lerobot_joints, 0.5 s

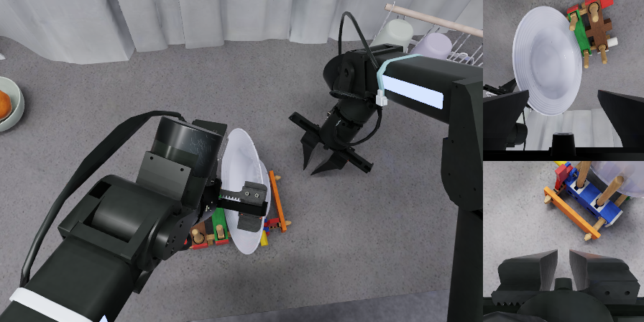R joints -2 132 89 -60 -23 48, 364 -202 93, -21 40 -89, 81 59 7, 15. L joints -36 95 77 -43 2 -10, 319 -7 247, 30 -33 -90, 51 85 -14, 88. Camera 157 6 756, 36 -11 -92, -29 -96 1
{"right_j1.pos": -2.4, "right_j2.pos": 131.6, "right_j3.pos": 89.4, "right_j4.pos": -60.3, "right_j5.pos": -23.1, "right_j6.pos": 47.6, "right_grip.pos": 17, "left_j1.pos": -35.8, "left_j2.pos": 95.3, "left_j3.pos": 77.5, "left_j4.pos": -43.1, "left_j5.pos": 2.4, "left_j6.pos": -9.7, "left_grip.pos": 99}

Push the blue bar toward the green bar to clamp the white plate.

{"right_j1.pos": 0.4, "right_j2.pos": 125.1, "right_j3.pos": 72.3, "right_j4.pos": -39.9, "right_j5.pos": -30.7, "right_j6.pos": 74.7, "right_grip.pos": 16, "left_j1.pos": -21.5, "left_j2.pos": 92.8, "left_j3.pos": 60.6, "left_j4.pos": -23.6, "left_j5.pos": 24.2, "left_j6.pos": 19.9, "left_grip.pos": 100}
